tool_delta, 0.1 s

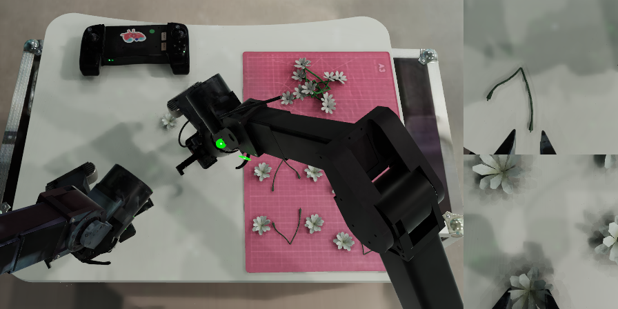R -34 833 404, -27 91 31, 77 0 64, 22. L -195 788 228, -18 94 29, 86 0 51, 17. Camera 845, 1 91 42, 100 -1 0

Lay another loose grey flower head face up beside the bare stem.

R498500500499499500496 L500500500500500500501
